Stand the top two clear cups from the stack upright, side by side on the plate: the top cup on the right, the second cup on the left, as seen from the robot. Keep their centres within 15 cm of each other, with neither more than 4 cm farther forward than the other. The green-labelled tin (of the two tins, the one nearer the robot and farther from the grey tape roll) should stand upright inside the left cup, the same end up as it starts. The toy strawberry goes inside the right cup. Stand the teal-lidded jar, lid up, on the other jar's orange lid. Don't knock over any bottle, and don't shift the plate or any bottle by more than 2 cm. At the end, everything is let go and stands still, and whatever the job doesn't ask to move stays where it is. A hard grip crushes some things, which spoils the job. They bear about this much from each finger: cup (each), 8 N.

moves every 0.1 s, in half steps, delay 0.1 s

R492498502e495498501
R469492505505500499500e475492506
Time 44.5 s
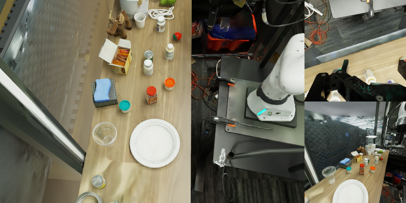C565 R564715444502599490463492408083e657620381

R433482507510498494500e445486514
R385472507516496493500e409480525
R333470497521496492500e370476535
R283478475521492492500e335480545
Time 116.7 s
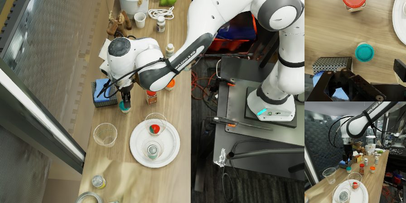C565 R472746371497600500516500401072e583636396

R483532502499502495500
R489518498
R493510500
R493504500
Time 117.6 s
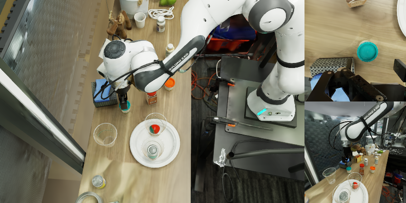C565 R469751372499600499514499401072e579640397

hold
hold
hold
hold
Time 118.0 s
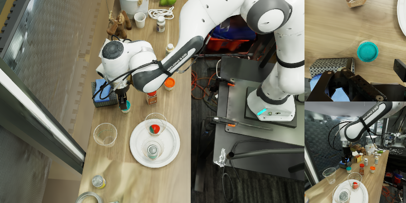C565 R469751372500600499514499401072e578641397

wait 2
R500526500
R500548500
R500552500
R497556498
R494552499
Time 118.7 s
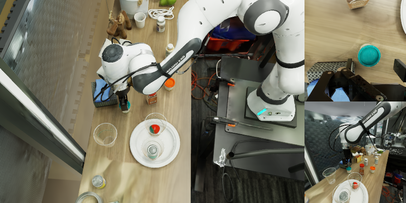C565 R470756372502600500515500401072e576642398

R492546498
R493532496
R493526496
R493522496
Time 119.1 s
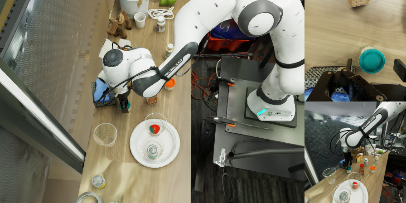C565 R470763372502600500515499401072e574645398

R493522496501504505500
R495522497
R496522495
R496522495
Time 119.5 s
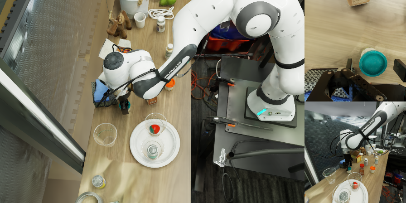C565 R470765372502600500515500401072e573646398

R495520497
R495514497
R495508497
R495504497
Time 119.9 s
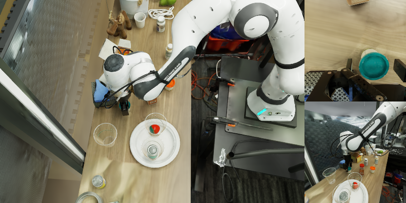C565 R470768372502600501515500401072e572647398

R495502497
R498502496
R501504498
R504504500
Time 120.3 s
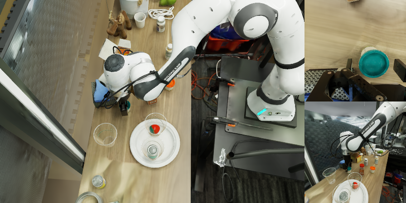C565 R469768372500600500514500401072e572648398

R504502500
R504500500
R504498500
R503498502
